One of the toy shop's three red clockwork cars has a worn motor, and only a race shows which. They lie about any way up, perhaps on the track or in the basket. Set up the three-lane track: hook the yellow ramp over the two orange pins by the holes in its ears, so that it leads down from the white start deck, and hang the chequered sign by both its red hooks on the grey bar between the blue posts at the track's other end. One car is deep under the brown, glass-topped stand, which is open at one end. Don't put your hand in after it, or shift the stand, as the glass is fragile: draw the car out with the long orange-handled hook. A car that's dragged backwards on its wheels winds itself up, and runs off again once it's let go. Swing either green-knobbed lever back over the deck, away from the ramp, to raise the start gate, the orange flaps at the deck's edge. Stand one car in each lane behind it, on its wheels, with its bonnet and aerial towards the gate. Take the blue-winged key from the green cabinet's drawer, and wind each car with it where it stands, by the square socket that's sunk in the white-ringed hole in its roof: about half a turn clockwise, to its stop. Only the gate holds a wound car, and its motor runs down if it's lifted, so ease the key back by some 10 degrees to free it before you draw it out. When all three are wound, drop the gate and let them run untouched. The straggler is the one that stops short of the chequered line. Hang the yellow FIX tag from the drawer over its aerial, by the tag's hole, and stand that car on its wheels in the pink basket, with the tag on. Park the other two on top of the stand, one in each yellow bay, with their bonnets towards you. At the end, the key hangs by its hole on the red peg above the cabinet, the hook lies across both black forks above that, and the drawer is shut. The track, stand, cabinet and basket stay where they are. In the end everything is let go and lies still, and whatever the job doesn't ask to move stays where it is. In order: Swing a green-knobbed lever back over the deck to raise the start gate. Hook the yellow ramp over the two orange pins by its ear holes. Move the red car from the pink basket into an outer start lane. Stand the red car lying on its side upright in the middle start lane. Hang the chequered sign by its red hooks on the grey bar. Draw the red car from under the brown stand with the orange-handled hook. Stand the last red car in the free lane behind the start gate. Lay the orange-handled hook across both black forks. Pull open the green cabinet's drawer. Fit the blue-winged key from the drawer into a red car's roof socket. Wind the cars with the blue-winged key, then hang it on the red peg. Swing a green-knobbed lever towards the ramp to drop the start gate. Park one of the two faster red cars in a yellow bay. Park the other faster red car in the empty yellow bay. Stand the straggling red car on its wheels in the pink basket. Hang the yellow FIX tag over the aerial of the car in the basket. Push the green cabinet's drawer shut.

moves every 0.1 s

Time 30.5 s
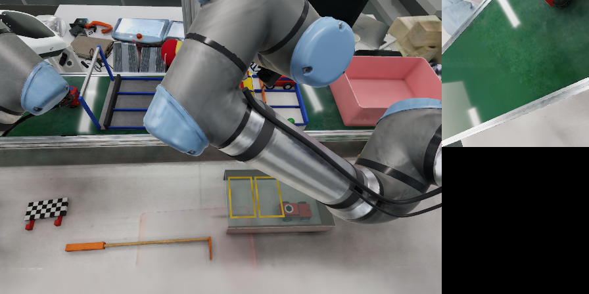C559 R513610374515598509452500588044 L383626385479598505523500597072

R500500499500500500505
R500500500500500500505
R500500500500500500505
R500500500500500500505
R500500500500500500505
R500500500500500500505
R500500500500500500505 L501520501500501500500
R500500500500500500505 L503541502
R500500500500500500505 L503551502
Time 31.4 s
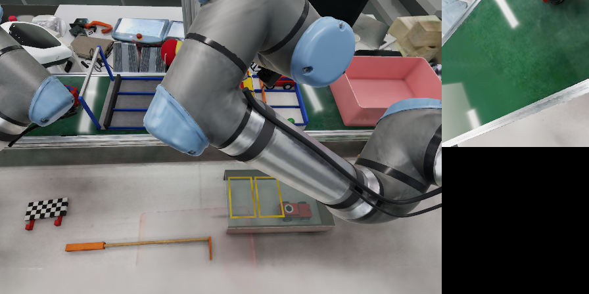C559 R513610374515598509452500588044 L383632385479598505523500597072

R500500500500500500505 L501545501
R500500500500500500505 L500532500
R500500500500500500505 L499523500
R500500500500500500505 L500511501
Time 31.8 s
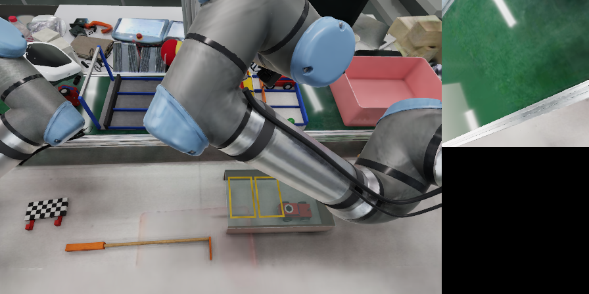C559 R513610374515598509452500588044 L383646385479598505523500597072

R500500500500500500505 L500505501
R500500500500500500505
R500500500500500500505
R500500500500500500505
R500500500500500500505 L500500500500500499460
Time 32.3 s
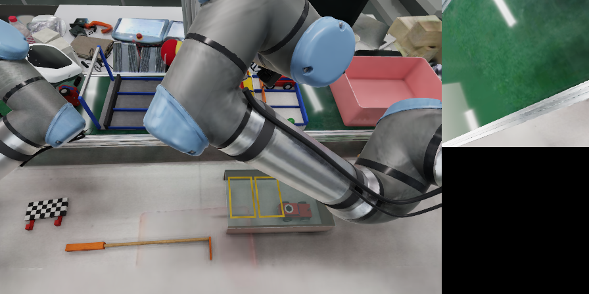C559 R513610374515598509452500588044 L383647385479598505523500597057

R500500500500500500505 L501500500500500499460
R500500500500500500505 L500500500500500500466
R500500500500500500505 L499499500500500500467
R500500500500500500505 L499499500500500500467
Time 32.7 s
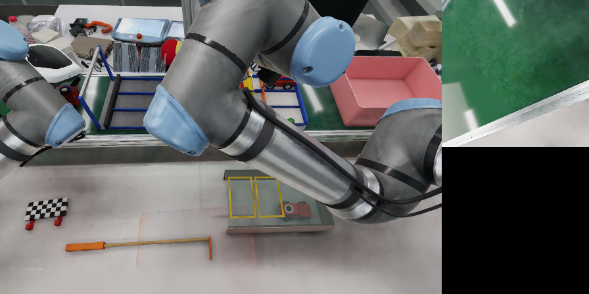C559 R513610374515598509452500588044 L383647385480598505523500597041

R500500500500500500505
R500500500500500500505
R500500500500500500505
R500500500500500500505 L500484500
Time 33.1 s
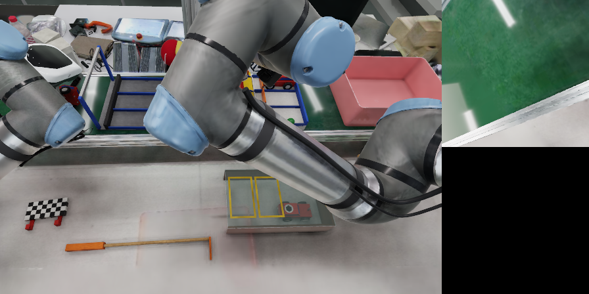C559 R513610374515598509452500588044 L383647385480598505523500597041

R500500500500500500505 L500470500
R500500500500500500505 L506454499502503502490
R500500500500500500505 L511450497503505504490
R500500500500500500505 L521443493506508507490
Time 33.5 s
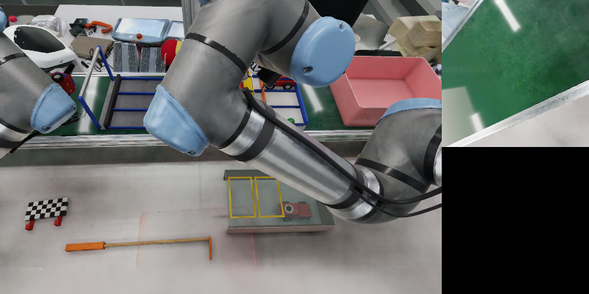C559 R513610374515598509452500588044 L386631384477597508527499596041

R500500500500500500505 L526439491508510508490
R491500498492505511505 L533441490510513510490
R481500497485510522505 L536447488510514511490
R474498496480513530505 L542458486512517513490
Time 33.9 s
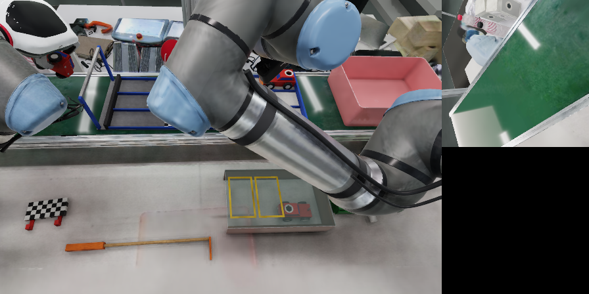C559 R509610373498600496459503591044 L397610380467591524543492590041

R474498496481513530505 L547466484513519515490
R474498496481513530505 L553479482515521517490
R475500497480514530505 L556486480516522518490
R476500497480513530505 L561494478518524519490
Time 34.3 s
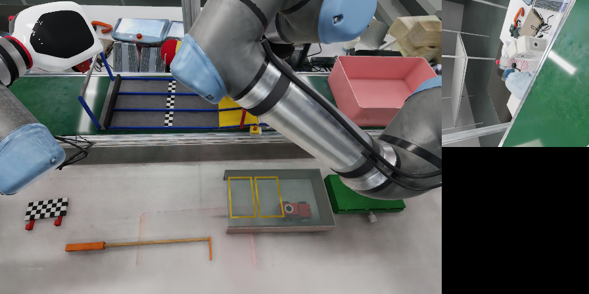C559 R498610371459588476472513595045 L417602374459576551568488573041

R476500497480513529505 L562499478518525520490
R476500497481513529505 L562504478518525520490
R475499497480514529505 L562506478518525520490
R476500497480514530505 L561513478517525520490
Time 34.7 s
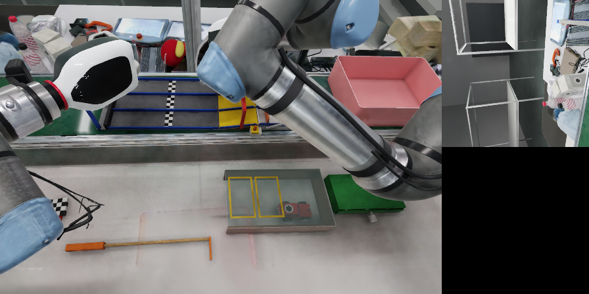C559 R490610370429562467480526594045 L436602367462554576587493548041

R476499496480513530505 L560518478517525520490
R473501494483511527505 L557529479516523518490
R470503492484510523505 L555538480516522517490
R480502495491506513505 L534529487510514511490
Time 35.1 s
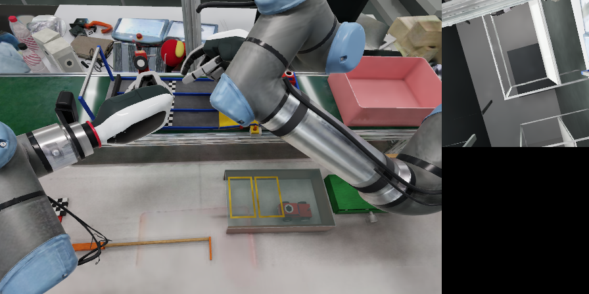C559 R479610368407523470482542589045 L460612359480526595598509518041

R492501498496503505505 L514513494504506505490
hold
hold
hold
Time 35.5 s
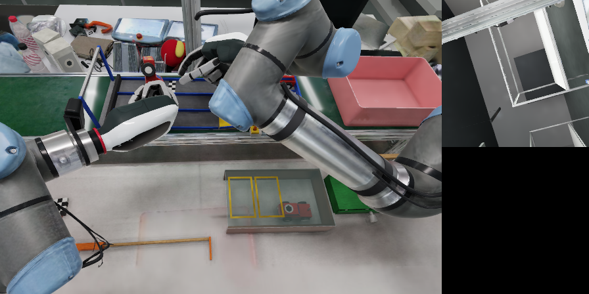C559 R478610368407521471482544588045 L461614358482524596598512515041

hold
R481505496501494502500
R463509492501489503500
R461510489500490502500
R472506490500496501500
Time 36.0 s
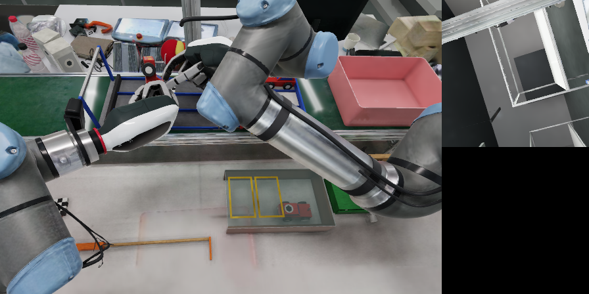C559 R468613365409519462473542586045 L461614358482524596598511515041

R487502494
R494501498
hold
hold
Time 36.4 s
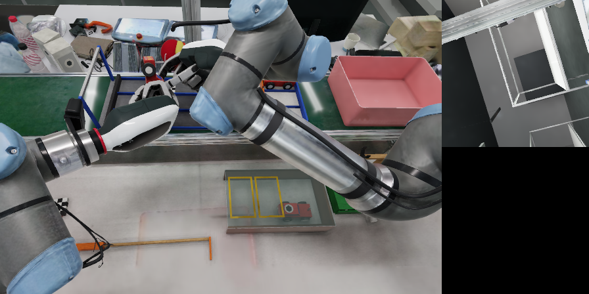C559 R465613364409518462472542586045 L461614358482524596598511515041

R500500500500500500460
R500500500500500500460
R500500500500500500471
R500500500500500500470
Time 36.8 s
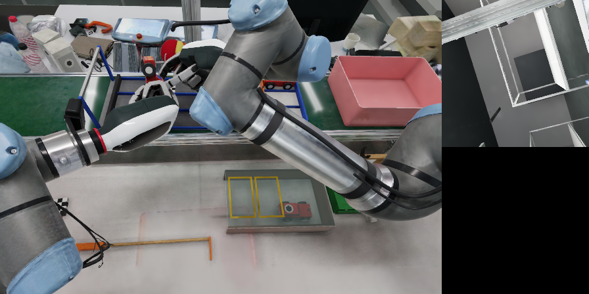C559 R465613364409518462472542586037 L461614358482524596598511515041

R500500500500500500470
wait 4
L500500500500500500539
L500500500500500500539
L500500500500500500528
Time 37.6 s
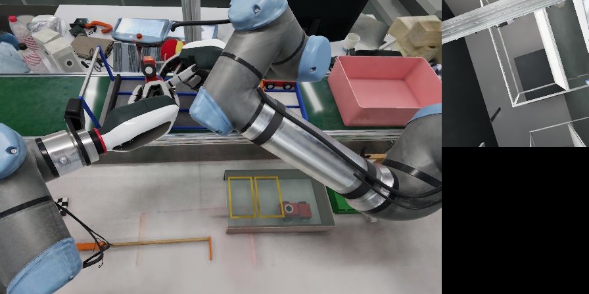C559 R465613364409518462472542586037 L461614358482524596598511515060

L500500500500500500508
L500500500500500500505
L500500500500500500505
L500500500500500500505
L502498491500500500505
L504496482500500500505
